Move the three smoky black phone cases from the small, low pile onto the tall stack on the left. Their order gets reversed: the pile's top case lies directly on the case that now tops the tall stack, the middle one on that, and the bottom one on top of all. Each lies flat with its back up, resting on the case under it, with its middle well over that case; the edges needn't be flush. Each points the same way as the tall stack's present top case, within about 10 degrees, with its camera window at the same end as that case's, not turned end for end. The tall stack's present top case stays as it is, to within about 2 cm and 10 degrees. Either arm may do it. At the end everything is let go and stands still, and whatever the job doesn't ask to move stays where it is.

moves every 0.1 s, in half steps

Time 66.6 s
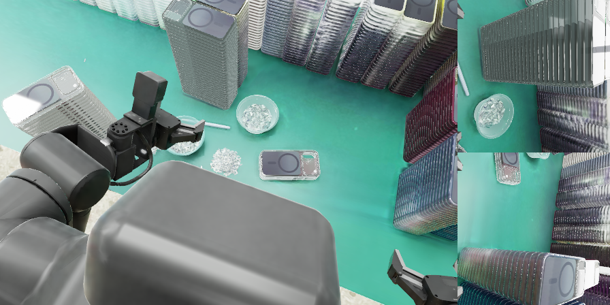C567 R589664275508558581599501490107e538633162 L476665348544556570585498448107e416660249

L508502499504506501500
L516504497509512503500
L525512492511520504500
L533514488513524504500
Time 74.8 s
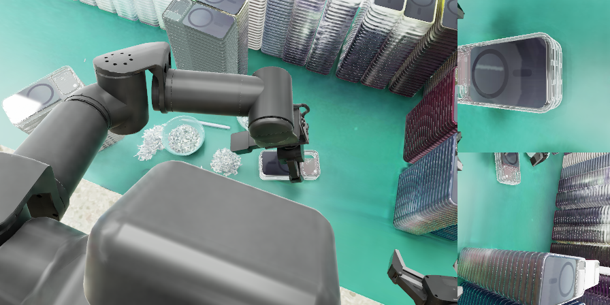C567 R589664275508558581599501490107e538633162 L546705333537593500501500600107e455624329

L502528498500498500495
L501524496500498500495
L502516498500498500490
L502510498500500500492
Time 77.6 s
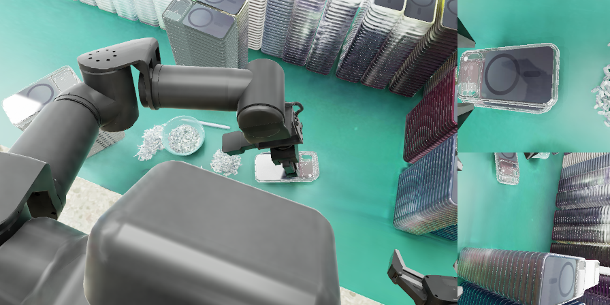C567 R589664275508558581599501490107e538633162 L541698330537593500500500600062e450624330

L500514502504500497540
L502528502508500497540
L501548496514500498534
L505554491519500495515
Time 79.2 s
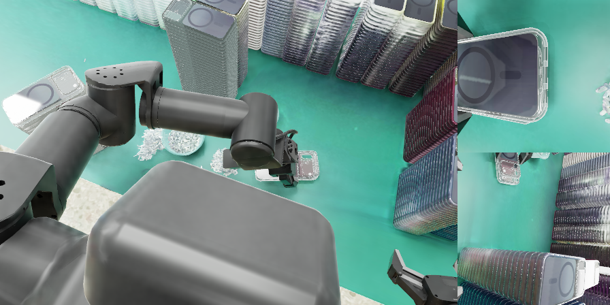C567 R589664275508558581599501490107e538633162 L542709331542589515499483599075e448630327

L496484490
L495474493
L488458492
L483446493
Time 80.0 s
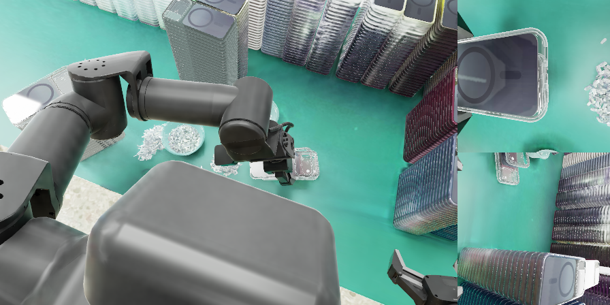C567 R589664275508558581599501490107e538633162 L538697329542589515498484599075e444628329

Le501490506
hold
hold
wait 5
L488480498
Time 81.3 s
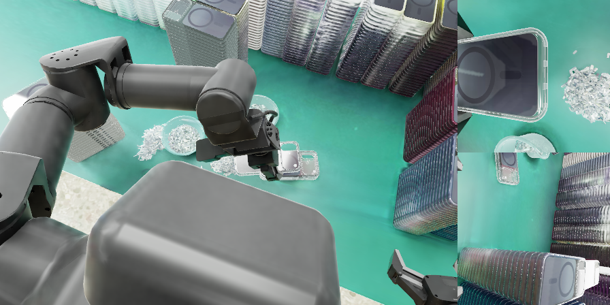C567 R589664275508558581599501490107e538633162 L526685328540590515493487599075e434623331

L418422516500488498490e420444518
L410428521500488500490
L408432520498488500490
L422444521498488500490
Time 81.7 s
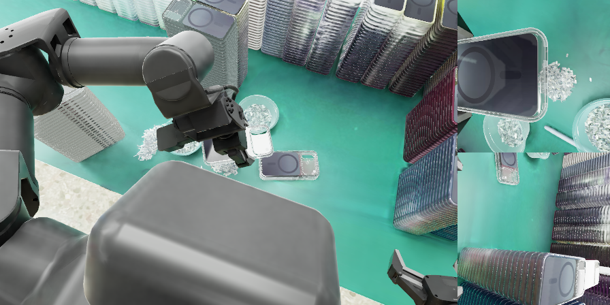C567 R589664275508558581599501490107e538633162 L508671331538591517484489598075e418613332

L434456519500490500490
L440460516500490498490
L462472513500494498490e456466491
L460474513500494500490e458466489
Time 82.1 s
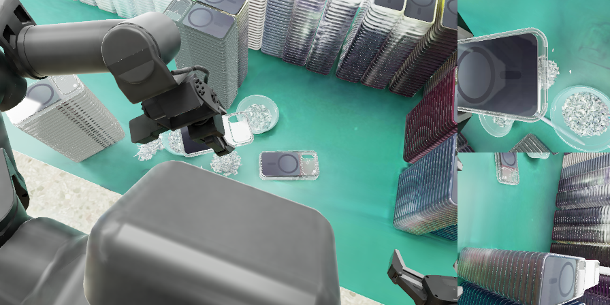C567 R589664275508558581599501490107e538633162 L499665334538591518478490597075e407607330

L445472513500492500490
L434468517498490500490
L459476511500494500490
L459474511500494500490
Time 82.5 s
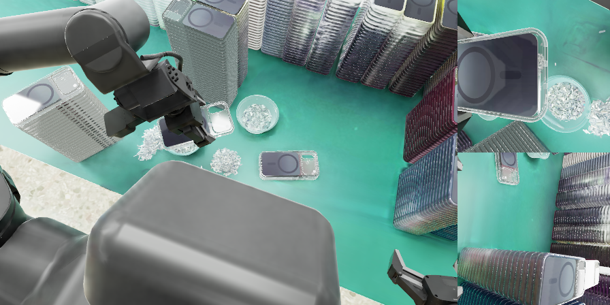C567 R589664275508558581599501490107e538633162 L488660337536591519473491596075e398602326

L447470511498492500490
L436466519500488500490
L459478511500494498490
L459476511500494498490
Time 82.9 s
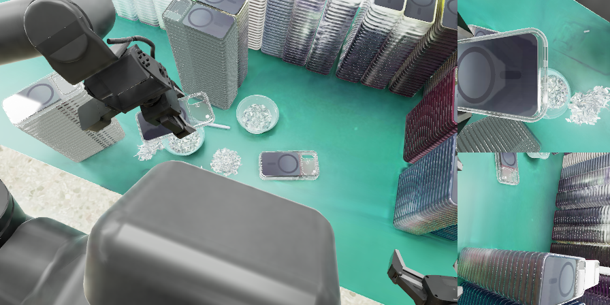C567 R589664275508558581599501490107e538633162 L478655339535591520467492594075e389598320

L445472513498492500490
L434468517498490500490
L458476513500492500490
L458476513502492500490
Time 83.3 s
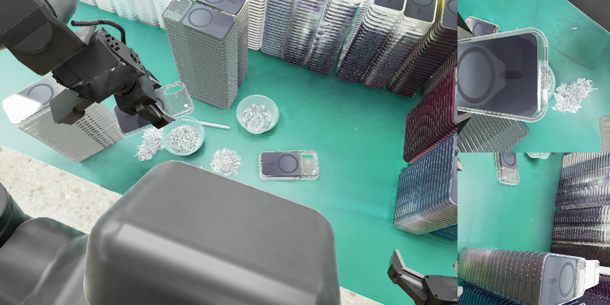C567 R589664275508558581599501490107e538633162 L466650342534592520461494592075e381593312

L447474511498492500490
L432468520500490500490
L458476515500494500490
L456476514500494500490
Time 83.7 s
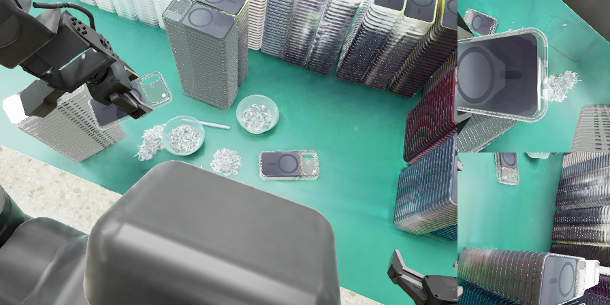C567 R589664275508558581599501490107e538633162 L456645344533592520456496590075e375590305

L445474511498492498490
L430468518500488500490
L455478512502492500490
L462482513502494500490
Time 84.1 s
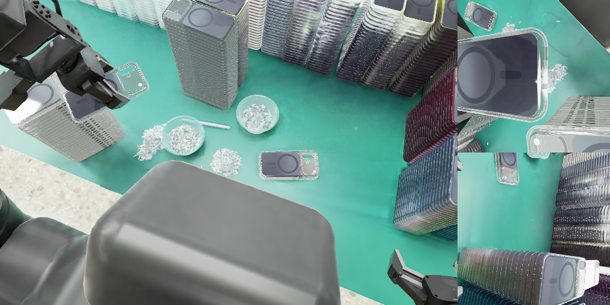C567 R589664275508558581599501490107e538633162 L446641346532592522451497587075e371587298

L461482509500496500490
L459480509500494500490
L469484507
L477490506
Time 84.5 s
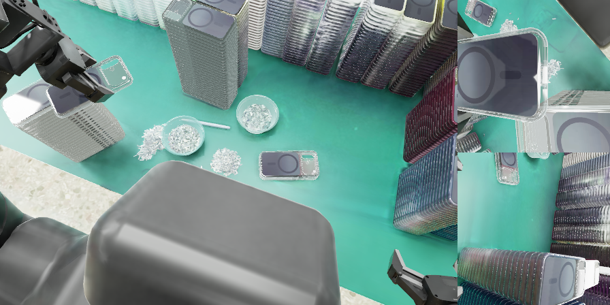C567 R589664275508558581599501490107e538633162 L438638348532592522448498586075e369585292

L480492503500498502490
L482492501
L484492503500498500490
L487494504
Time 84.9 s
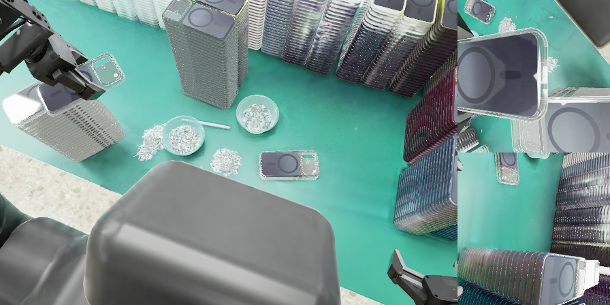C567 R589664275508558581599501490107e538633162 L435637348531593522447498585075e368585290

L488494504
L490494502500498500490e496484487
L488494500e497480484
L490498500
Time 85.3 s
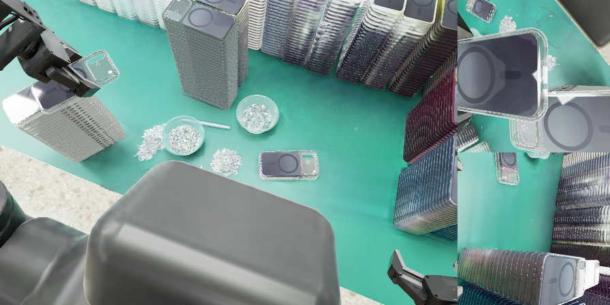C567 R589664275508558581599501490107e538633162 L433635349531592522446498584075e367583288

L496500501
hold
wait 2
L482494503500498500490
L464490504498496500490
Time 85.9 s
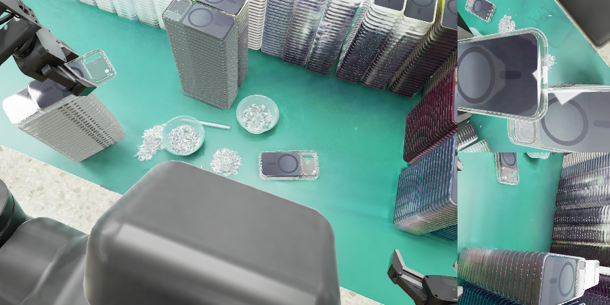C567 R589664275508558581599501490107e538633162 L430635349531593522446499584075e367581285

L444488507498494500490
L434488507498492500490
L448492503498494502490e496458454
L450512502496494503490e501452455
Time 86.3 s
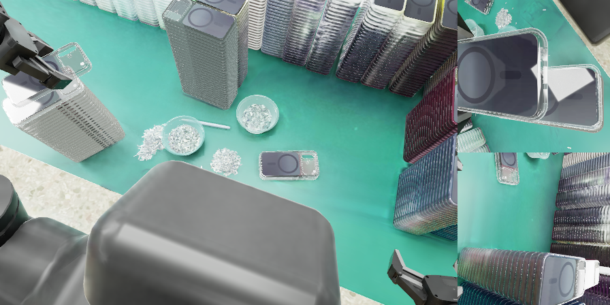C567 R589664275508558581599501490107e538633162 L419633351530593522442499582075e365577277

L442528504496494503490
L445530501496494501490
L465536496496496501490
L479538497498496500490
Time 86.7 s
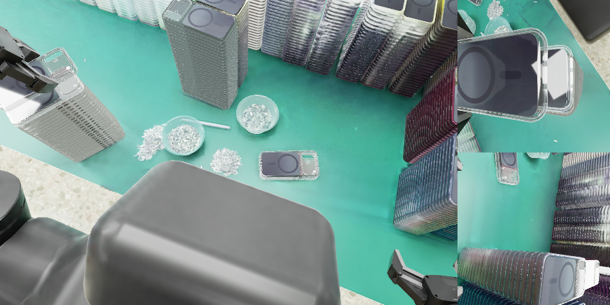C567 R589664275508558581599501490107e538633162 L411637351529593522440500580075e366573272

L485536496
L489520498
L494516499
L496518501
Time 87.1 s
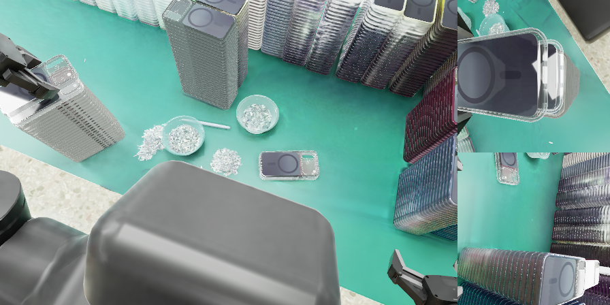C567 R589664275508558581599501490107e538633162 L410643351529593522440500580075e365573271

L496520499
L496516499
L496514499
L496514499
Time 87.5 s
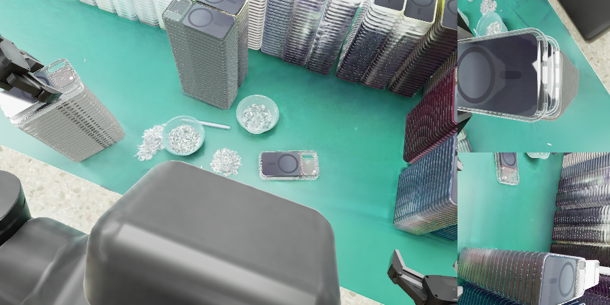C567 R589664275508558581599501490107e538633162 L409646351529593522440500580075e365573271

L496512499
L496510499
L496510501
L498506500e503490504
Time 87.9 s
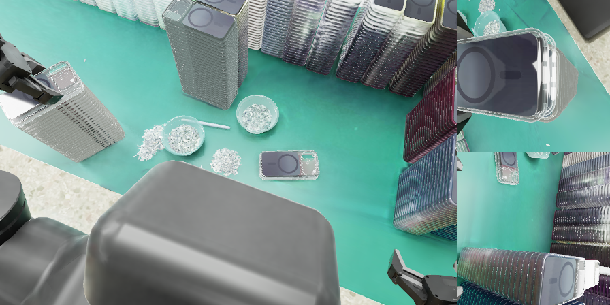C567 R589664275508558581599501490107e538633162 L409647351529593522440500580075e365573271

L498504500e503490504
hold
hold
hold
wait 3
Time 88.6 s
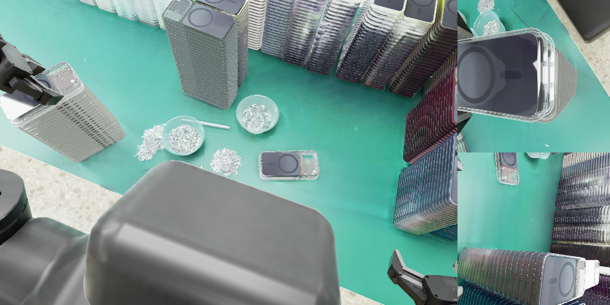C567 R589664275508558581599501490107e538633162 L409648351529593522439500580075e366572271

L500498500500498500532
L500498500500498500532
L502492498498500500525
L502486500500500500508
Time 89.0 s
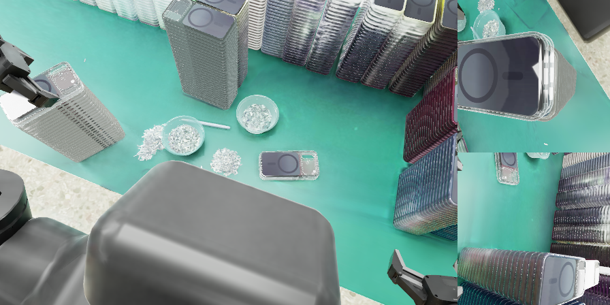C567 R589664275508558581599501490107e538633162 L409647351528593522439500579106e366572271

L517474495
L532464486500502498500
L554468483500506500500
L567480477500508500500
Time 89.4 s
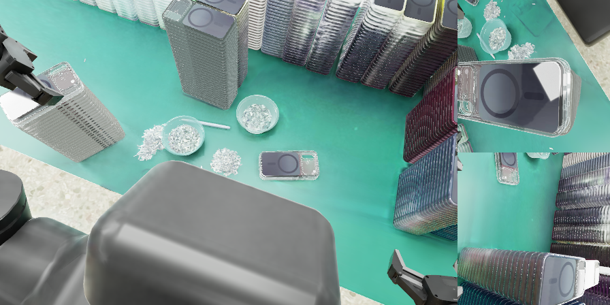C567 R589664275508558581599501490107e538633162 L415641348528594521439501580106e366572273

L565486477502508498500
L563492477502508500500e504496522
L567500475500508500500e507494529
L570506470498510500500
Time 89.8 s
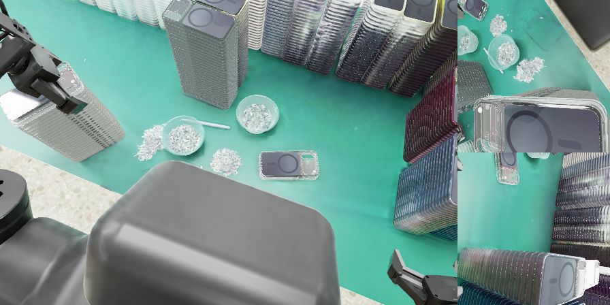C567 R589664275508558581599501490107e538633162 L428640343530593521443500582106e366573278

L547504480498508500500
L550508481500508500500
L561514478500508500500e509506539
L572518472498512498500e513512551
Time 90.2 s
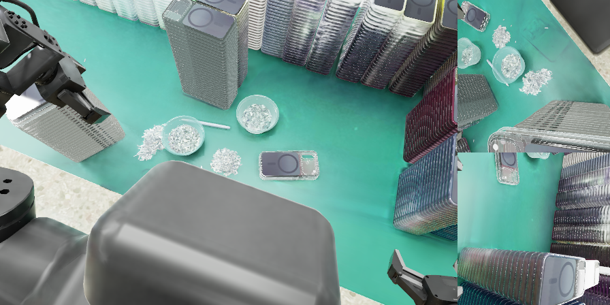C567 R589664275508558581599501490107e538633162 L438641340530593520446499584106e368574284

L546514482498508498500
L548516484498508498500
L560522484500510500500
L574526479498512498500
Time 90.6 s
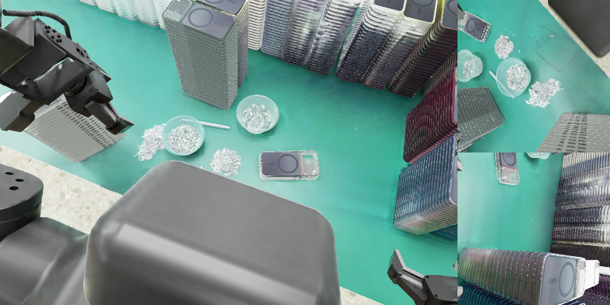C567 R589664275508558581599501490107e538633162 L450645337531593518452499588106e371583296

L548518486498508498500
L551520487498508498500
L559524488500510500500
L576532483495514497500
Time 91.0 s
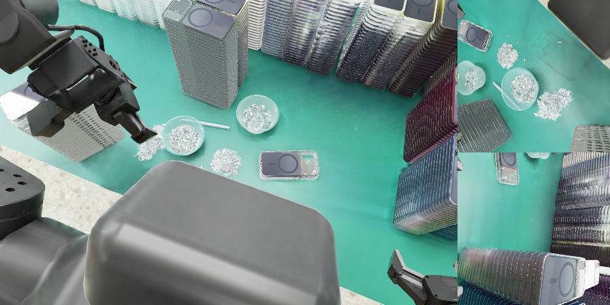C567 R589664275508558581599501490107e538633162 L459649335532593517456499590106e378598308

L547520488498510498500
L547522488498510498500
L556528493500510500500
L569536486498514498500
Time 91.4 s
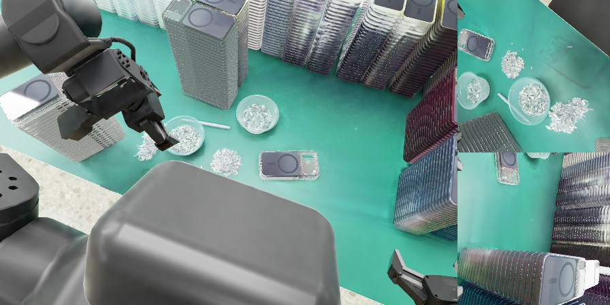C567 R589664275508558581599501490107e538633162 L472655334534593514463499593106e387608316

L547522490498510498500e533510527
L545524492498508500500e533506527
L554528497502510502500
L565538491500514500500
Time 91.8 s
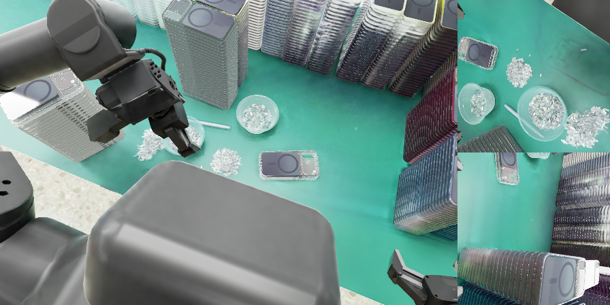C567 R589664275508558581599501490107e538633162 L482661333535593512469499595106e396612322

L543524493498510500500
L543526491498508500500e534506521
L554532495500510500500e542506523
L563538491500514500500
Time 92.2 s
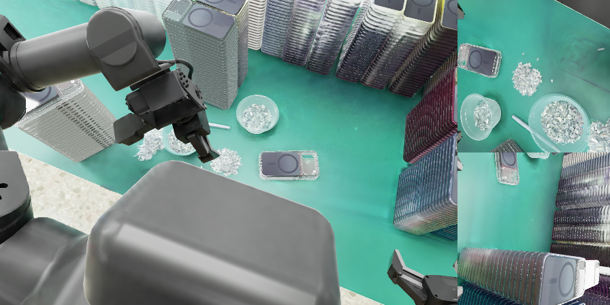C567 R589664275508558581599501490107e538633162 L492667332536593510475499597106e405615326

L544526495498510500500
L543528493498508500500
L552536497500510500500e543502517
L563542489498512500500e552500520
